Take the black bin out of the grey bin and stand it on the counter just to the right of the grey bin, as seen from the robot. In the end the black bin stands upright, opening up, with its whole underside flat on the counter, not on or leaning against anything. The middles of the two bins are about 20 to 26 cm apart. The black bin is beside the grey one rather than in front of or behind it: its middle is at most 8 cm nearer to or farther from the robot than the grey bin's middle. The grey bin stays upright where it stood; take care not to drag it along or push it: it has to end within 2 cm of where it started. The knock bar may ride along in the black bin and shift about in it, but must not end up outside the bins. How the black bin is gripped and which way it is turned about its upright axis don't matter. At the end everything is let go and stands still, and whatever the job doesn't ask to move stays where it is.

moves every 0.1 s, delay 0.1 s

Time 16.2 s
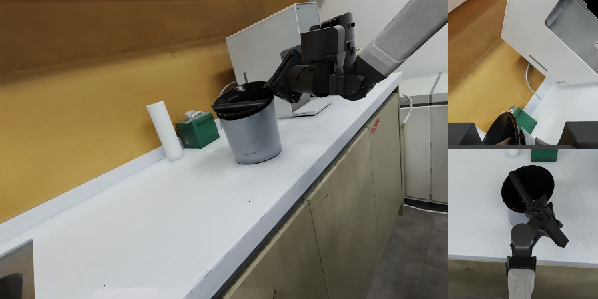C518 R526518407482488598563575521030

R498494503
R498495502
R498498501
R498501500
hold
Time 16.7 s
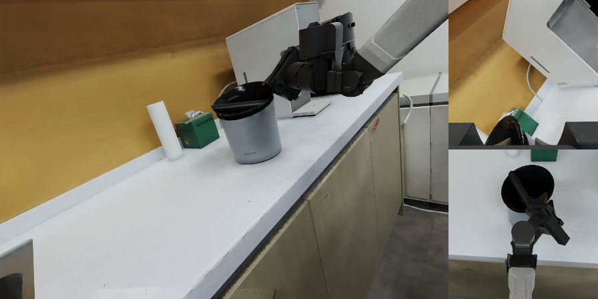C518 R526516408482488598563575521030

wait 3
R500499499
R500498499
hold
hold
R500498499500499500470
R500498499500499500470
